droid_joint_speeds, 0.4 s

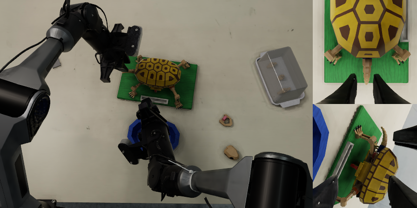R joints 76 110 -48 -95 49 40, 255 19 93, 83 16 -53, 46 33 83, 59. L joints -17 124 -96 -23 65 94, 395 91 81, -6 -34 -94, -98 18 0, 20. Camera 7 -7 865, 33 1 -94, 0 -100 -1

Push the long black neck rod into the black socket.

[0.00, 0.00, 0.00, 0.00, 0.00, 0.00, 0.40, 0.00, 0.00, 0.01, 0.00, 0.00, 0.00, 0.79]
